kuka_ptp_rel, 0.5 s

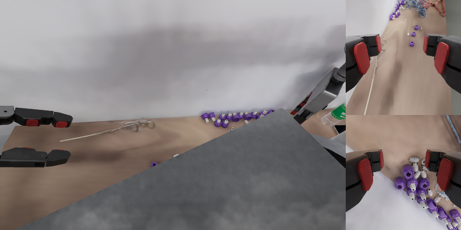R joints 130 7 26 92 96 -67 -29, 270 -762 47, -1 1 -100, -39 92 2, 106. L joints -138 -54 117 -92 -102 96 57, 471 189 309, -13 -78 -61, -98 19 -4, 106. Torso joints 582. Base. Head -25 55. Camera 126 -28 778, 50 -22 -84, -42 -91 -1

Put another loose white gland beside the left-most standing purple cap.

R: PTP_REL {A1 -0.15, A2 -0.50, A3 -0.93, A4 -1.72, A5 -0.06, A6 1.27, A7 0.96}
R: GRIP(105.8)
L: GRIP(105.6)
